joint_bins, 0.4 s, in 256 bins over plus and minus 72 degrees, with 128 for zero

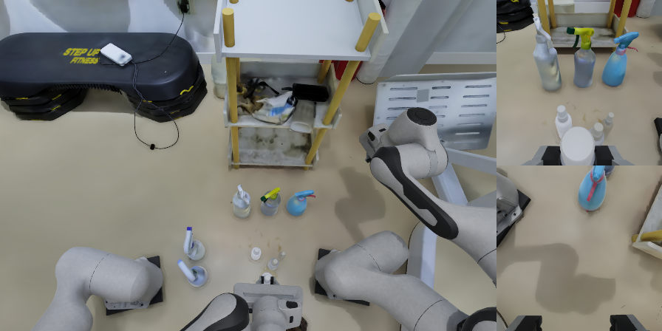R joints -50 -51 -40 -155 -32 108 -56, 311 -478 334, 0 -1 -100, 94 34 0, 46. L joints 63 -63 -89 -140 -25 129 -34, -29 -91 248, 69 -7 -72, -9 -100 1, 21. Camera -85 -22 1148, 45 -3 -89, -4 -100 1

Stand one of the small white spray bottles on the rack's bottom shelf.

128 128 128 128 128 128 128 148 139 130 144 128 136 124 138 0
